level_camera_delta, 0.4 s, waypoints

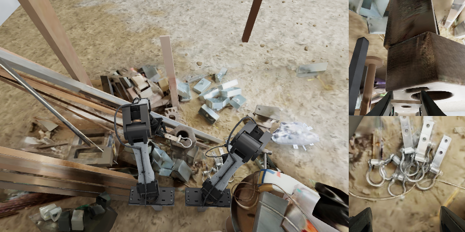R 289 1049 380, -8 98 21, 98 5 17, 65. L -82 934 495, 53 83 -20, 38 -2 93, 26. Camera 1298, -2 83 55, 100 2 0

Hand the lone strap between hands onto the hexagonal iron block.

R518551506506520500501 L496518497500501500474
